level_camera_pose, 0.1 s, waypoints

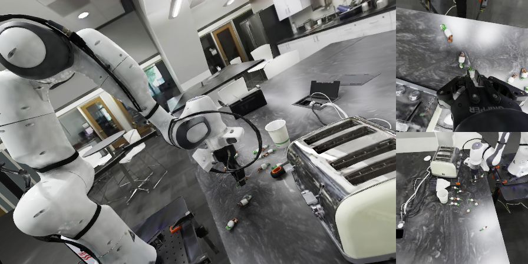R -63 444 595, -2 100 -3, -33 2 94, 21. Camera 512, -17 31 93, 88 47 0
R484611399498600497467502594021

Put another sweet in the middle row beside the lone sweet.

R482609386500600500466500594000
